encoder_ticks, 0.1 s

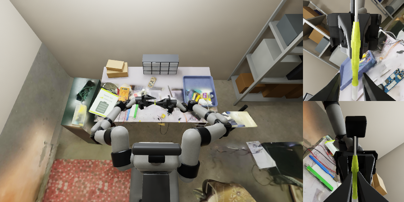R joints -41 47 -65 -86 -4 -62 -8, 384 -9 205, 1 100 1, 64 -1 77, 6. L joints -19 39 -36 -87 2 -61 -39, 418 4 183, 0 -100 0, -64 0 -77, 30. Camera -122 11 1205, 46 1 -89, 1 -100 -1
1578,2588,1311,1066,2003,1344,1955,6,1827,2497,1642,1055,2074,1359,1608,30

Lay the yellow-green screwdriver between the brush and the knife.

1576,2588,1312,1066,2002,1344,1955,0,1832,2498,1641,1051,2067,1361,1612,0
